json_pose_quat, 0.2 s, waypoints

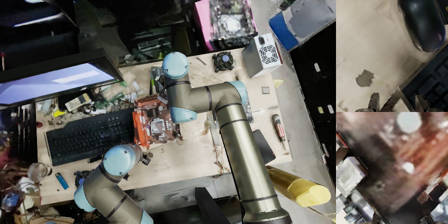R 693 -53 110, 0 0 -100, 53 85 0, 40. L 434 100 112, 0 1 -100, 54 84 1, 41. Camera 505 -29 907, 12 0 -99, 0 -100 0
{"right": {"position": [0.693, -0.053, 0.110], "rotation": [0.002, 0.277, 0.961, -0.001], "gripper": 0.040}, "left": {"position": [0.434, 0.100, 0.112], "rotation": [0.003, -0.279, -0.960, -0.004], "gripper": 0.041}}

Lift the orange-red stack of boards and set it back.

{"right": {"position": [0.683, -0.063, 0.110], "rotation": [-0.001, 0.281, 0.960, 0.000], "gripper": 0.004}, "left": {"position": [0.425, 0.085, 0.112], "rotation": [-0.001, -0.279, -0.960, 0.001], "gripper": 0.002}}
